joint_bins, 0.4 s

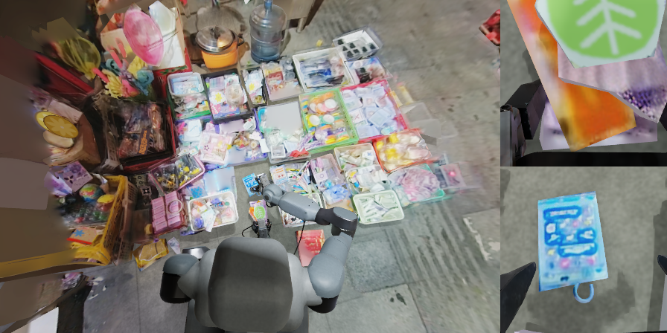R joints -18 61 -57 82 85 -28 36, 500 -30 105, 42 20 -88, 43 -90 0, 101. L joints 56 -82 50 -78 -60 -14 -73, 290 -49 43, 63 9 -77, 21 -98 5, 75. Camera 71 3 1504, 36 2 -93, 5 -100 0

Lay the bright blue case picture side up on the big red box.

137 136 113 120 138 137 127 255 131 128 125 128 131 130 129 88
